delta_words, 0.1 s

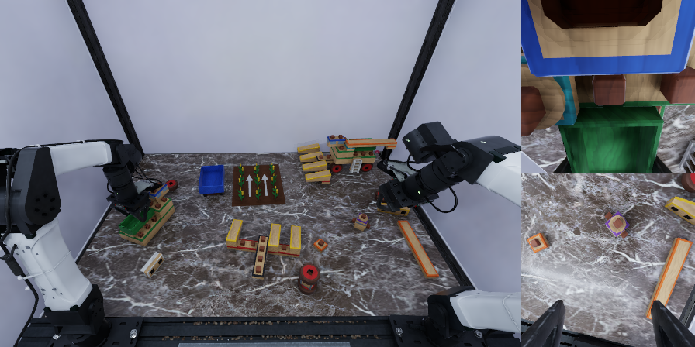R 331 460 420, -11 91 39, 96 0 27, 63. L -402 587 487, -2 100 -6, 94 0 -35, 52. Camera 660, -1 65 76, 100 1 0

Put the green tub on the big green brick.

R tipaway 0 open 1 L up 4 away 4 tipaway 1 close 41
